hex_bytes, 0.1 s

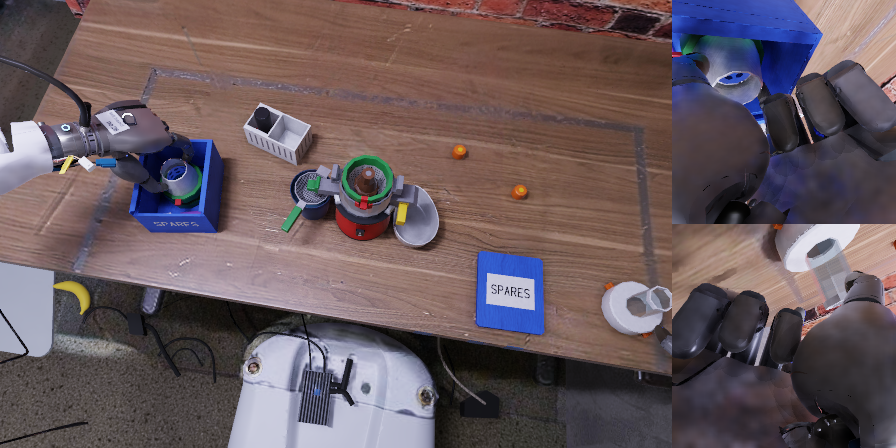R 535 726 112, -36 64 68, -88 0 -47, 52, tips -56 -132 233, -54 -194 234, -20 -138 138, 3 -141 131, 16 -149 122. L -296 731 383, -1 100 1, 48 0 88, 49, tips -74 143 214, -75 205 215, -36 150 119, -14 155 117, 2 161 108. Camera 810, 0 93 36, 100 0 0

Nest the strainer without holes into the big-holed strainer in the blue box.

80080080080080080069E80080080080080080080080080080080080080080080080580181A800800800FE9800800800800800800800800800800800800800800800
